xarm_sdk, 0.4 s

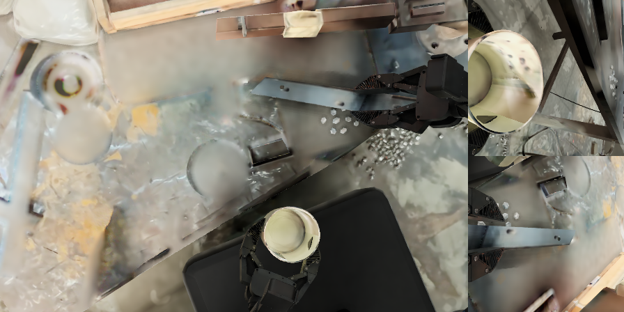R 302 -141 35, 33 62 -71, 87 -49 -1, 35. L 138 30 -105, 66 -58 -48, -66 -75 0, 94. Camera 208 134 861, 9 -6 -99, -34 -94 2
right.set_servo_cartesian([302.4, -141.0, 34.8, -179.2, -44.4, 60.4])
right.set_gripper_position(279)
left.set_servo_cartesian([137.5, 30.4, -105.3, -179.9, -61.6, -41.2])
left.set_gripper_position(736)

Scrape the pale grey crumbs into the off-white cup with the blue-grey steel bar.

right.set_servo_cartesian([298.4, -237.8, 34.3, -180.2, -44.1, 55.6])
right.set_gripper_position(0)
left.set_servo_cartesian([186.0, -66.8, -104.9, -180.1, -61.9, -39.7])
left.set_gripper_position(410)
